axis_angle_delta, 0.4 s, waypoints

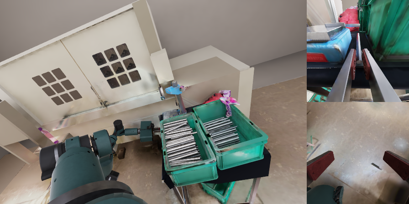R 562 -413 -190, 50 -3 -87, -2 -100 2, 86. L 510 646 28, 82 -51 -27, -53 -85 1, 10. Base. Head 58 43. Camera 285 39 645, 32 79 -52, 78 -53 -33

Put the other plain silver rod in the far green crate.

right position: 0.0 0.0 0.0
left position: -2.2 1.0 2.3; rotation: 0.18 -0.05 -0.98 2.6; gripper: 0.0
base: 0.0 0.0 0.0
head: 0.0 0.1
